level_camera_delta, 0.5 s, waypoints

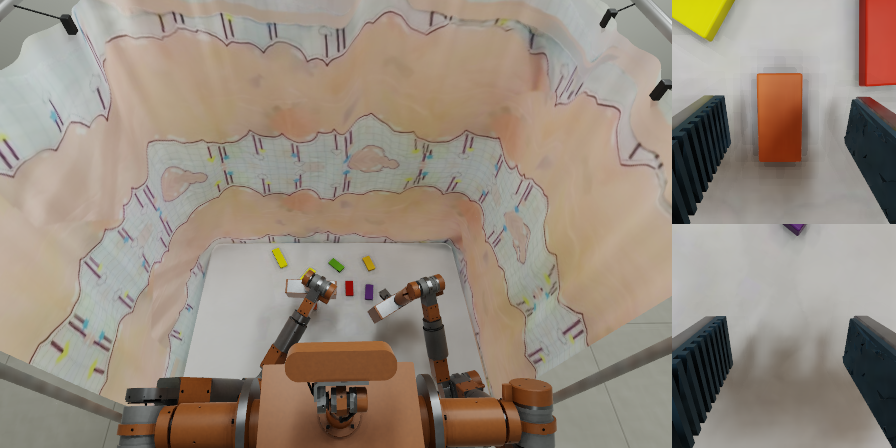R 180 1251 525, -14 97 22, 85 0 53, 51. L -60 1282 588, 2 97 26, 100 -1 -4, 53. Camera 1336, 1 82 57, 100 -1 0

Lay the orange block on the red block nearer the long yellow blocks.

R500500500500500500499 L497529498500499500498
